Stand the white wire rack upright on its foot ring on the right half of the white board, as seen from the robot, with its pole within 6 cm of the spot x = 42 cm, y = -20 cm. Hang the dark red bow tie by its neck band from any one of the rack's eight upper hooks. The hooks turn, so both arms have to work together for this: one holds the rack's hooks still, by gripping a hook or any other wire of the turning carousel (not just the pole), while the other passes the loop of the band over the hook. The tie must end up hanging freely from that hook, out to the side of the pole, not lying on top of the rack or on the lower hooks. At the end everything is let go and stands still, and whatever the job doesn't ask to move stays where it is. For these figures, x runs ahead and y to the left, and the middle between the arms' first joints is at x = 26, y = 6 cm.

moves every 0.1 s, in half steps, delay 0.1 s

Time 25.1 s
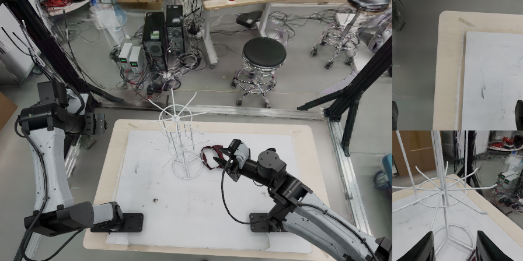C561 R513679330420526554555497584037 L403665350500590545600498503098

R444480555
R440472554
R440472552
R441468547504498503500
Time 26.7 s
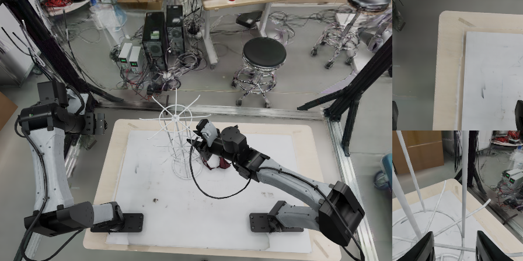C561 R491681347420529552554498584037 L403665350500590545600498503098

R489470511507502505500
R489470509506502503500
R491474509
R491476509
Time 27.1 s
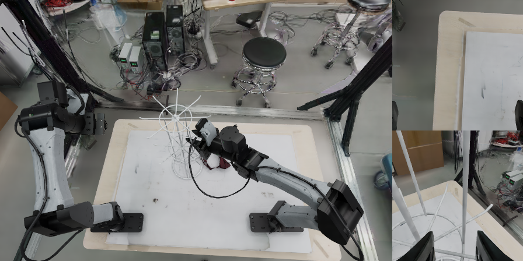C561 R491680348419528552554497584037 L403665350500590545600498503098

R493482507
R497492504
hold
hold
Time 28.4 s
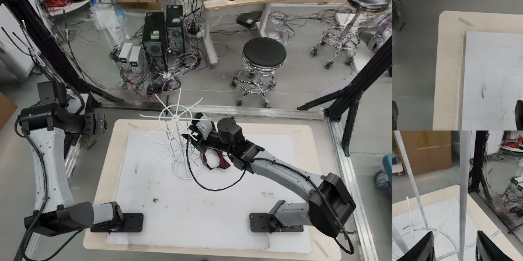C561 R487678351415527545546496589037 L403665350500590545600498503098

R486496502498474502500
R486494504500472502500
R492494499500478502500
R497498494500486502500
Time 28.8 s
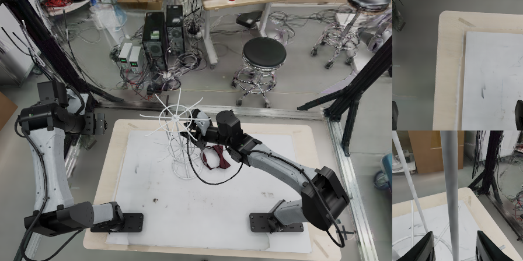C561 R484677353410527535535497594037 L403665350500590545600498503098

R501500492500490502500
R503500496500494502500
R504500498
R504500500
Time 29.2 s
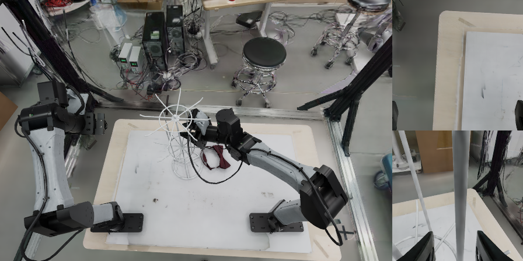C561 R484677352409526532532497595037 L403665350500590545600498503098

R504502500
hold
hold
hold
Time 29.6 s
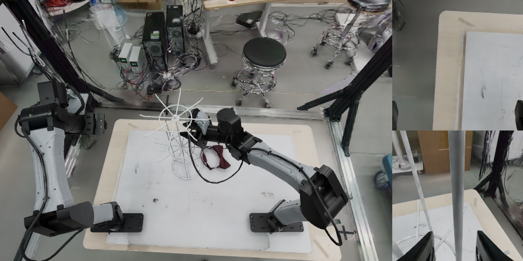C561 R484677352408526531531497595037 L403665350500590545600498503098

R502504500
R502504500
R502506500
R502506500498500498463
R502506500498500498463
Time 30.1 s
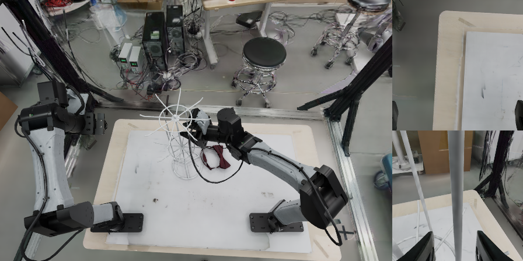C561 R484677352408526531531497595025 L403665350500590545600498503098

R502504500498500498488
R500504498
R500504498
R500504498
R500476498
R500450498
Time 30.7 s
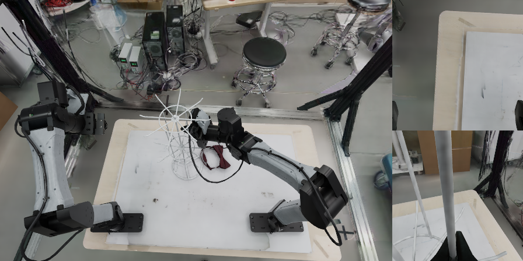C561 R484677352408526531531497595003 L403665350500590545600498503098

R500420500
R498398500505502505498
R496402502509502511498
R495406505514502516498
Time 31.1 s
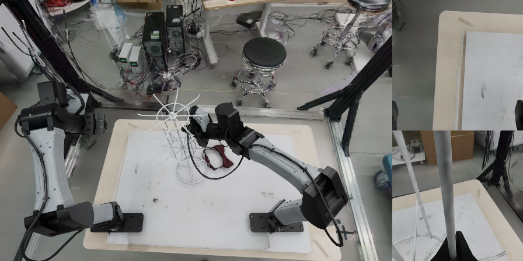C561 R485674352411535528531501595003 L403665350500590545600498503098

R496418502514502516498
R496426500514500514498
R496426500514500514498
R496426500514500514498
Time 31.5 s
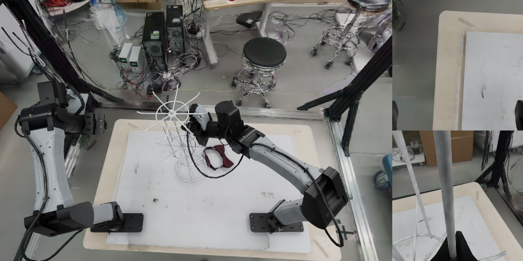C561 R484673352410533529531500595002 L403665350500590545600498503098

R498432500512500513498
R500450498507500511498
R502468496505500507498
R500488498
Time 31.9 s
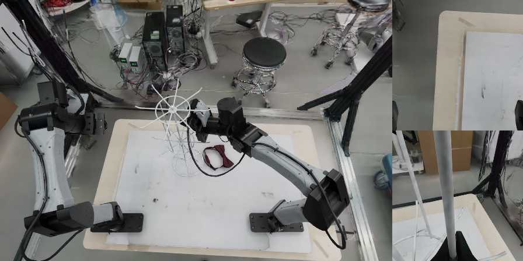C561 R484665353409527531531497595002 L403665350500590545600498503098

hold
hold
hold
R527502491498508500498
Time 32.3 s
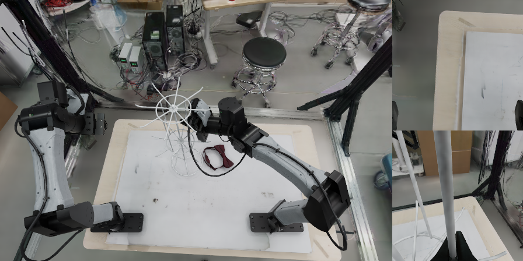C561 R484664352409526531531497595002 L403665350500590545600498503098

R556502483498514500498
R559508485498516498498
R571526485494520497498
R575550489489524491498
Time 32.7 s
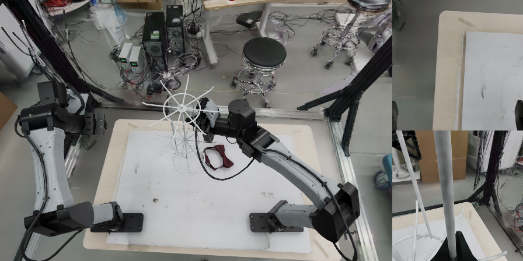C561 R491656349409520536535495593002 L403665350500590545600498503098

R581562490487528490498
R585552490491530491498
R590546491493532493498
R588548491491532493498
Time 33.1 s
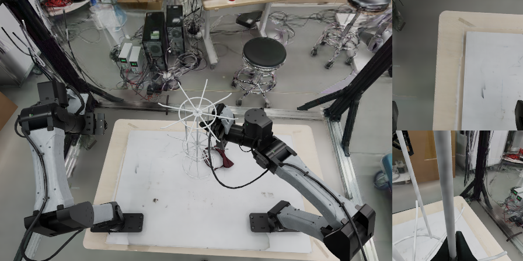C561 R505658345414521547547496588002 L403665350500590545600498503098

R588550493489534493498
R588554493489536491498
R586554496489536491498
R586552496489538493498
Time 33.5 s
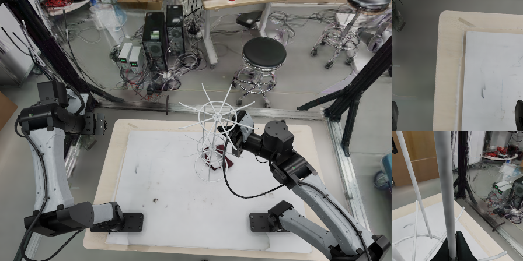C561 R519657340422521559560496580002 L403665350500590545600498503098

R588552497489540493498
R579556500487536494498
R579554502487538494498
R583556502487542494498
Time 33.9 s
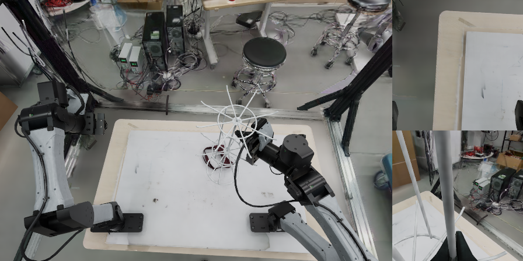C561 R532656336433519572573496569002 L403665350500590545600498503098

R567556506487536492498
R571554507487540494498
R579552506485544494498
R563550508487536494498
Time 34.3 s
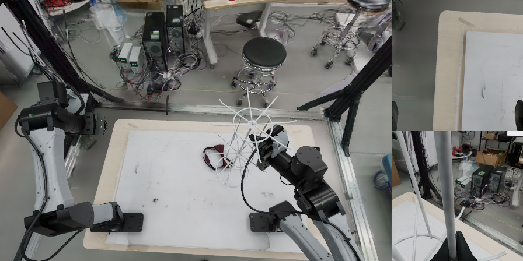C561 R544658332447520582584497555002 L403665350500590545600498503098

R565544508489538495498
R571546507487544495498
R587554501487550495498
R597556500489554495498
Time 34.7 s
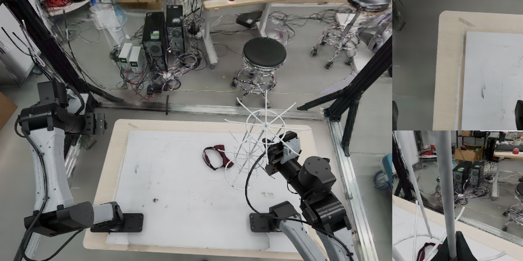C561 R552659330460520589591498542002 L403665350500590545600498503098

R571552507489542495498
R565566508485538496498
R563574506483538496498
R557574505483534496498
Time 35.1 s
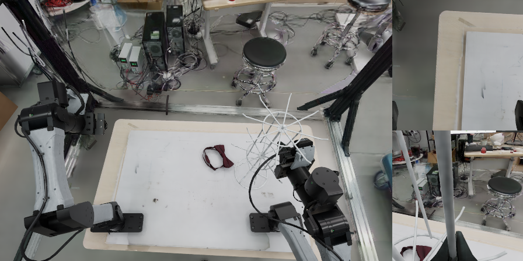C561 R564660328480519596598498521002 L403665350500590545600498503098

R543572509485526496498
R538574512486522498498
R532580512486520498498
R522572511486514498498
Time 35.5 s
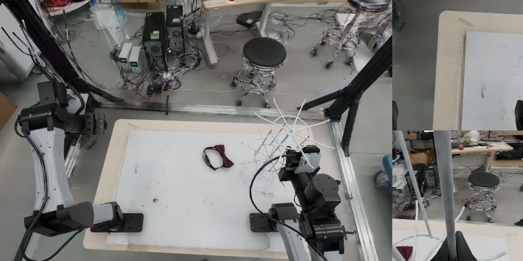C561 R572666326496519598600498505002 L403665350500590545600498503098

R514568512486508498498
R514564514486508498498
R510566515484506498498
R506564515486504498498
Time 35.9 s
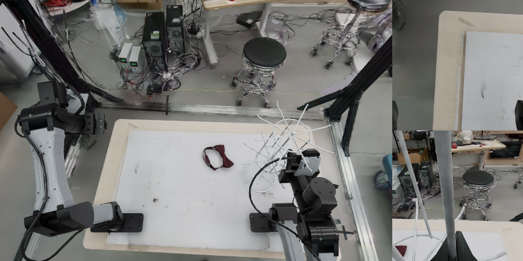C561 R573669325498519598600498502002 L403665350500590545600498503098

R506564515486504498498
R506562515486504498498
R506554517486504498498
R506548515486504498498
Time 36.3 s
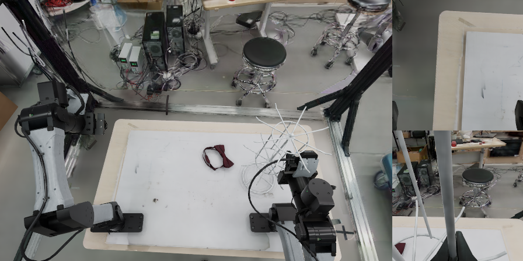C561 R573672325498520598600498502002 L403665350500590545600498503098

R508546515486504498498
R508544515488504497498
R504544516488502497498
R502546516486502498498
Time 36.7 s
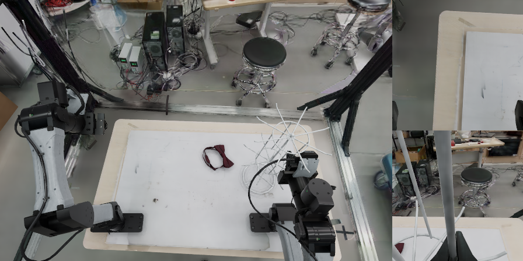C561 R573673326499520598600498501002 L403665350500590545600498503098

R503536512488502497498
R505520509494502497498
R507514507494504499498
R503510506
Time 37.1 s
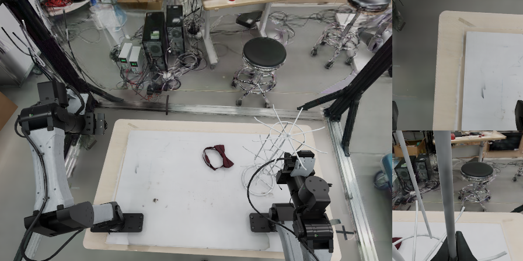C561 R574677327500524597600498501002 L403665350500590545600498503098

R498508504
R498506502
R500506500
R502506500
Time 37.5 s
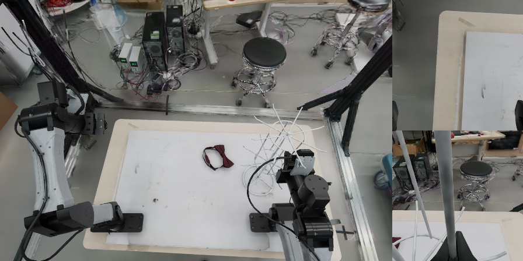C561 R573677327500524597600498501002 L403665350500590545600498503098

R502506500
R502506500
R500506500
R500506500
R502504500
R498504500
R498504500
R500504500
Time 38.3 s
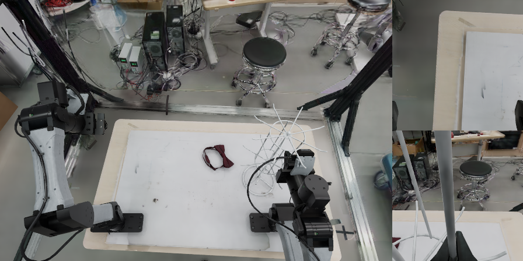C561 R574677327500524597600498501002 L403665350500590545600498503098

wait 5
L526512501498498498500
L555526501496496497500
L572536499493490495500
L544522497496486498500
L540520495496482498492
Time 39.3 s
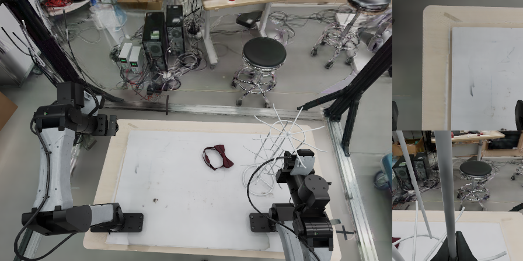C561 R574677327500524597600498501002 L414670350504591540600496500098

L548524498498482498492
L564532498496484497500
L538522497498482498500
L538522499498480498495
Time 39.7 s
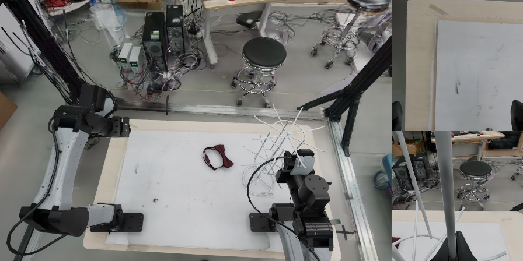C561 R574677327500524597600498501002 L423674350504593538600495502091

L549528502496482498495
L565536502494484499500
L541530505494484499500
L541532505494482501500
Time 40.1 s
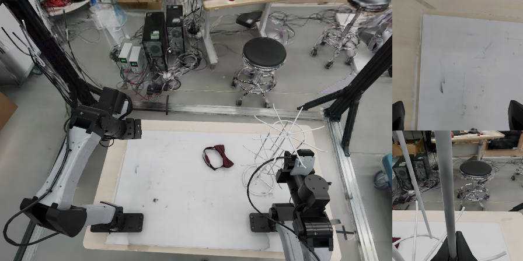C561 R574677327500524597600498501002 L433678349505593535600493505087

L549534506494482499500
L567542504492484499500
L541534505494484501500
L543532505494484501492
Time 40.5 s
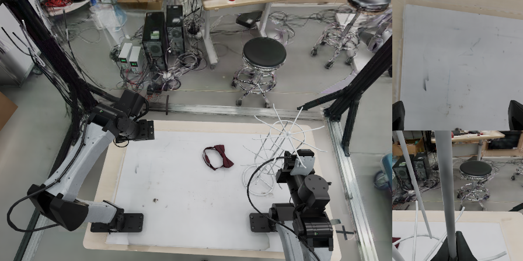C561 R574677327500524597600498501002 L444684349505595531599492510087

L551532506496484498492
L569540506494484499495
L545528505496486498500
L545526507498484498495
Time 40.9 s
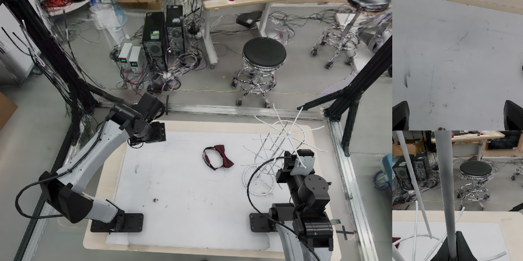C561 R574677327500524597600498501002 L453689349504596526599492514079

L556524509498484498500
L571534507496486498500
L552522512500488498500
L552514514502486496495
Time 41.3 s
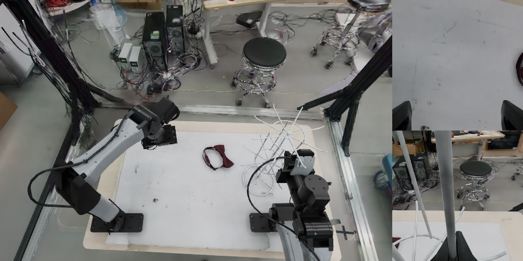C561 R574677327500524597600498501002 L462696348503598522598493518075

L562512515501486494495
L580524514499486494500
L556518511500488496500
L558516509499488494500
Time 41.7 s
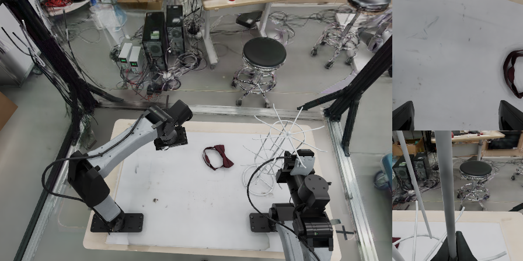C561 R574677327500524597600498501002 L471700349504598520597492521071

L568516512499488492500
L586524510497488492500
L561520507495490495500
L561520507495490493492
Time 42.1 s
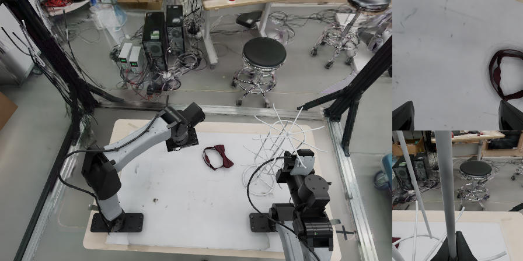C561 R574677327500524597600498501002 L481704349504598518597492525071

L570518510497488490492
L585528506495490491495
L565524502495492493500
L565522502495490493495
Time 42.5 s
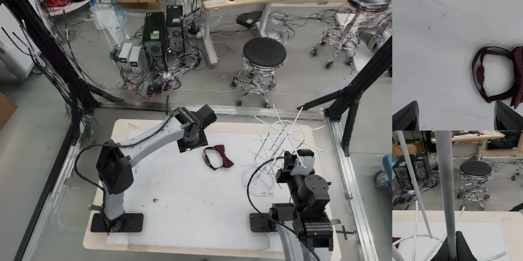C561 R574677327500524597600498501002 L492710349505599515595491529063

L573520507495488493495
L587530505493488493500
L558528499493492495500
L556528497493492495500
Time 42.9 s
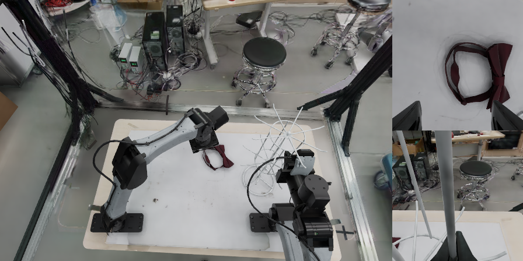C561 R574677327500524597600498501002 L503714350508599513594489532059

L566524500493490495500
L576530499491490495500
L560530495492492497500
L548526496494492497492
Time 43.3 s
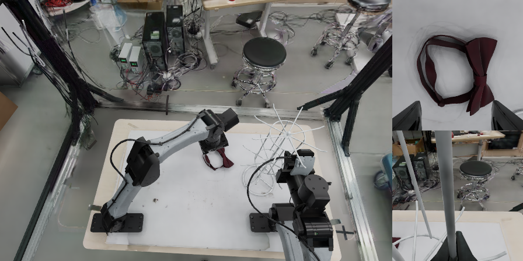C561 R574677327500524597600498501002 L512718351509599511593487535059

L544516501495492495492
L544514501495492495495
L538518495494494497500
L532518494496494498500
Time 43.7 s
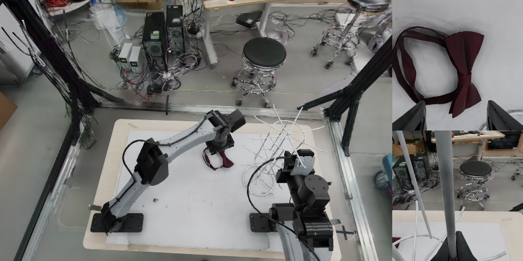C561 R574677327500524597600498501002 L519721351511599509591486538051

L528516495
L526512497
L524512497496496498500
L522514497
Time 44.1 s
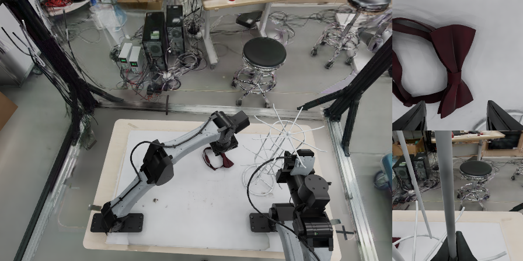C561 R574677327500524597600498501002 L522722351511599508591486539051

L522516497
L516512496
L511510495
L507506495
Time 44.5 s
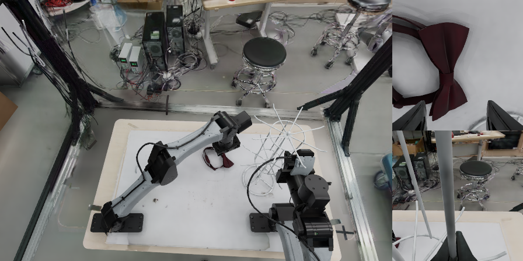C561 R574677327500524597600498501002 L524723351512599508591486540051

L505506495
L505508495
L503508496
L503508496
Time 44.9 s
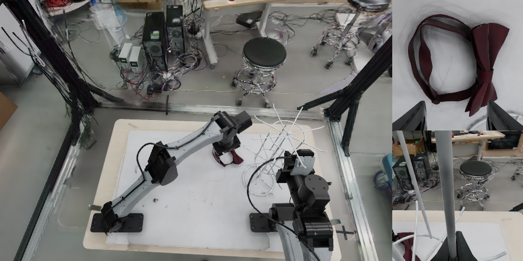C561 R574677327500524597600498501002 L524723351512599508590486540051

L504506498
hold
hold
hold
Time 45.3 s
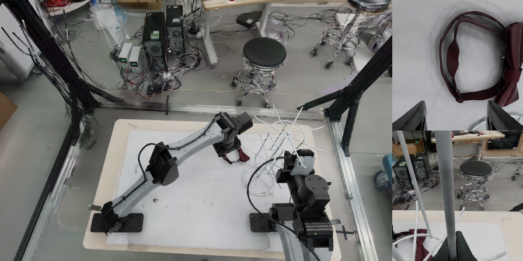C561 R574677327500524597600498501002 L525724351511599507590487541051

hold
L528504515503502488494
L556508527507506475494
L545512523506506479500
L543516523504508479493
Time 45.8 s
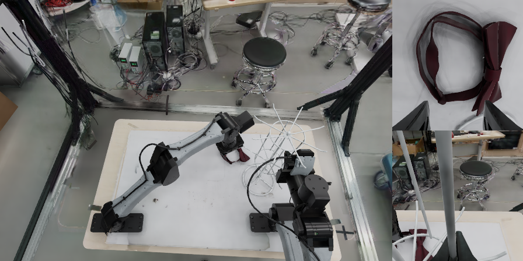C561 R574677327500524597600498501002 L530724353520598510589478540046

L546522527504508479493
L535528520502508484500
L524544511499508492500
L515546510500508496500
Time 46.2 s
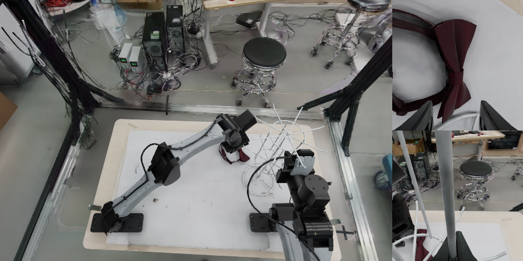C561 R574677327500524597600498501002 L540726357534593513586464537040

L511550511500506498500
L503554508498506502500
L494550503497504504500
L494546503498504504500
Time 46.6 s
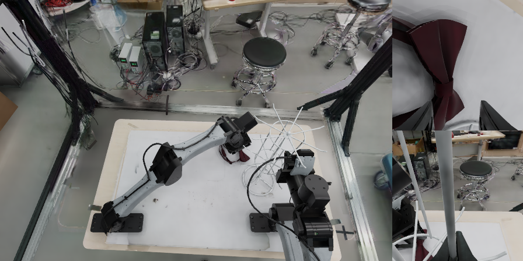C561 R574677327500524597600498501002 L543731358536592512585462536040

L492540503498504504500
L492540503498504504500
L492540503498504504500
L492542503499504506500
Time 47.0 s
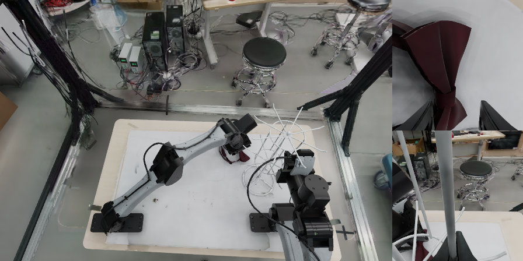C561 R574677327500524597600498501002 L543734358537592512585461536040

L490538501499504506500
L490530503498504504500
L492518503
L492516503
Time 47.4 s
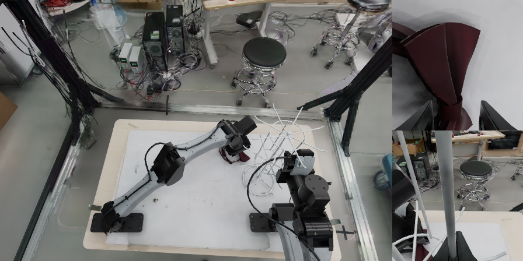C561 R574677327500524597600498501002 L543737358536593512585462536040

L490518503
L490516503
L490514503
L495504505
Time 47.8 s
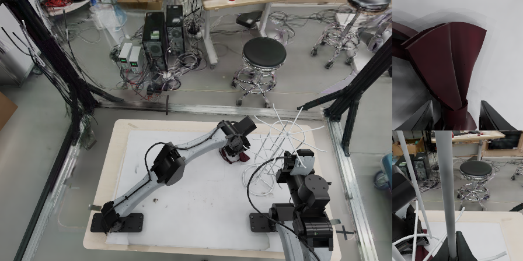C561 R574677327500524597600498501002 L543739357535593511586463535040

L495502507
L495502507
L497502504
hold
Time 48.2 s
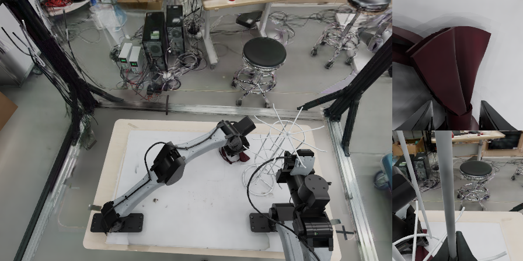C561 R574677327500524597600498501002 L542739358535593511587464534040

hold
hold
L500500500500498500488
L500504500500500500488
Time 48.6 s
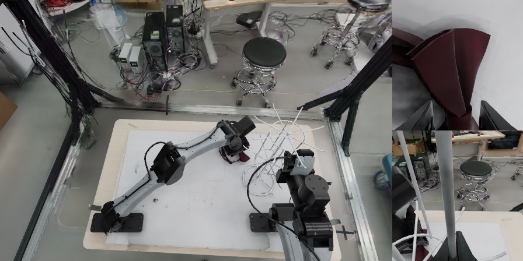C561 R574677327500524597600498501002 L542739358535593510587464534034

L500504500500500500483
L500504500500500500488
L500502500500500500478
L500500500500500500482
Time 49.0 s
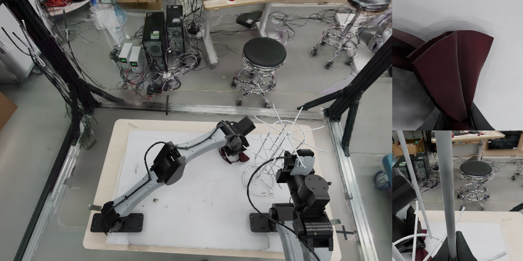C561 R574677327500524597600498501002 L542740358535593510587464534018

L500500500500500500485
L500500500500498500485
L500500500500498500486
L496480498
L492460497
L489440495
L490418497
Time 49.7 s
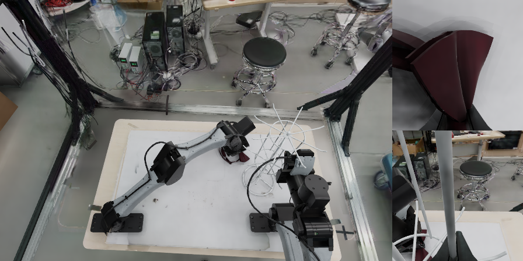C561 R574677327500524597600498501002 L541740357533594509587466535016

L498420504505500493490
L509424511509500489490
L514426512509500489490
L514426512508500487490
